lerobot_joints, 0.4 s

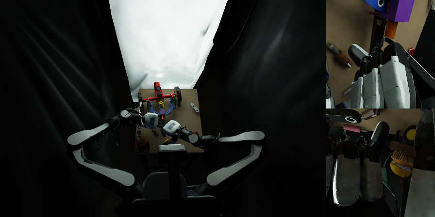R joints -33 -63 36 -114 -24 53, 307 5 49, -41 63 -67, -84 -54 0, 38, tips 49 102 62, 50 38 69, 27 74 -2, 39 71 -18, 48 69 -36. L joints 26 -56 62 103 -40 13, 412 113 58, 0 -1 -100, 6 -100 1, 25, tips 33 -104 64, 36 -44 72, 25 -74 9, 40 -72 -4, 57 -69 -15. Camera -100 38 1163, 49 -1 -87, 1 -100 1
{"right_j1.pos": -32.5, "right_j2.pos": -63.3, "right_j3.pos": 35.6, "right_j4.pos": -114.4, "right_j5.pos": -23.7, "right_j6.pos": 52.5, "right_grip.pos": 40, "right_thumb_x.pos": 48.7, "right_thumb_y.pos": 101.5, "right_thumb_z.pos": 62.2, "right_index_x.pos": 50.1, "right_index_y.pos": 38.0, "right_index_z.pos": 68.7, "right_middle_x.pos": 27.2, "right_middle_y.pos": 73.7, "right_middle_z.pos": -2.4, "right_ring_x.pos": 39.0, "right_ring_y.pos": 71.2, "right_ring_z.pos": -18.0, "right_little_x.pos": 47.9, "right_little_y.pos": 68.8, "right_little_z.pos": -36.1, "left_j1.pos": 26.0, "left_j2.pos": -56.0, "left_j3.pos": 62.2, "left_j4.pos": 103.1, "left_j5.pos": -40.3, "left_j6.pos": 13.3, "left_grip.pos": 25, "left_thumb_x.pos": 32.7, "left_thumb_y.pos": -104.4, "left_thumb_z.pos": 64.4, "left_index_x.pos": 36.0, "left_index_y.pos": -43.7, "left_index_z.pos": 71.6, "left_middle_x.pos": 25.2, "left_middle_y.pos": -74.0, "left_middle_z.pos": 8.7, "left_ring_x.pos": 40.4, "left_ring_y.pos": -72.3, "left_ring_z.pos": -4.4, "left_little_x.pos": 57.0, "left_little_y.pos": -69.2, "left_little_z.pos": -15.4}

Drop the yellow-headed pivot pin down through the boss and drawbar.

{"right_j1.pos": -33.8, "right_j2.pos": -64.6, "right_j3.pos": 37.4, "right_j4.pos": -119.0, "right_j5.pos": -22.3, "right_j6.pos": 55.6, "right_grip.pos": 37, "right_thumb_x.pos": 48.7, "right_thumb_y.pos": 102.0, "right_thumb_z.pos": 62.3, "right_index_x.pos": 50.0, "right_index_y.pos": 37.6, "right_index_z.pos": 68.8, "right_middle_x.pos": 27.2, "right_middle_y.pos": 73.7, "right_middle_z.pos": -2.4, "right_ring_x.pos": 39.1, "right_ring_y.pos": 71.2, "right_ring_z.pos": -17.9, "right_little_x.pos": 47.8, "right_little_y.pos": 68.7, "right_little_z.pos": -36.2, "left_j1.pos": 26.0, "left_j2.pos": -55.9, "left_j3.pos": 62.2, "left_j4.pos": 103.1, "left_j5.pos": -40.3, "left_j6.pos": 13.3, "left_grip.pos": 31, "left_thumb_x.pos": 32.7, "left_thumb_y.pos": -103.8, "left_thumb_z.pos": 64.4, "left_index_x.pos": 36.0, "left_index_y.pos": -44.3, "left_index_z.pos": 71.4, "left_middle_x.pos": 25.2, "left_middle_y.pos": -74.0, "left_middle_z.pos": 8.7, "left_ring_x.pos": 40.5, "left_ring_y.pos": -72.3, "left_ring_z.pos": -4.4, "left_little_x.pos": 57.0, "left_little_y.pos": -69.2, "left_little_z.pos": -15.4}
